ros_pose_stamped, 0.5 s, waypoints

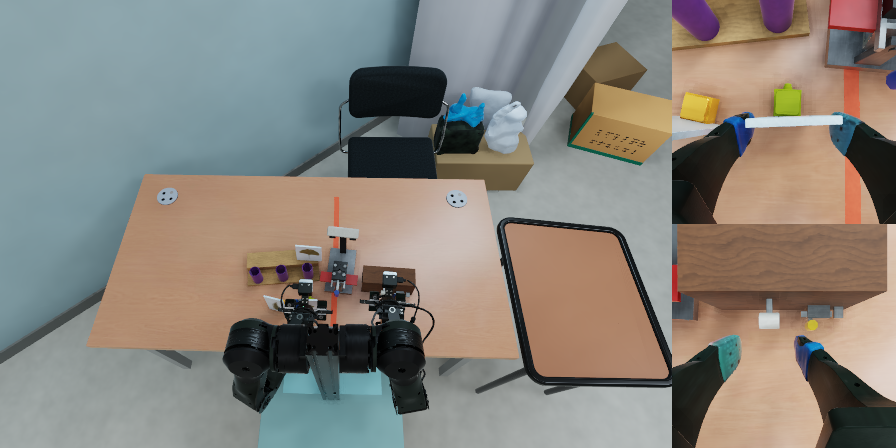R 248 -176 103, 58 -3 -82, -7 -100 -1, 41. L 230 74 77, 57 -2 -82, -4 -100 0, 60. Camera -179 -37 1311, 50 2 -87, 1 -100 -1
right_pose: {position: {x: 0.2476, y: -0.1758, z: 0.1026}, orientation: {x: 0.953, y: -0.033, z: 0.302, w: 0.007}}
right_gripper: {position: 0.0414}
left_pose: {position: {x: 0.2302, y: 0.0745, z: 0.0769}, orientation: {x: 0.954, y: -0.018, z: 0.299, w: 0.005}}
left_gripper: {position: 0.0595}

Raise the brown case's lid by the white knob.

right_pose: {position: {x: 0.2668, y: -0.1779, z: 0.0701}, orientation: {x: 0.953, y: -0.032, z: 0.302, w: 0.007}}
right_gripper: {position: 0.0423}
left_pose: {position: {x: 0.2441, y: 0.0841, z: 0.1433}, orientation: {x: 0.954, y: -0.009, z: 0.300, w: 0.004}}
left_gripper: {position: 0.0190}
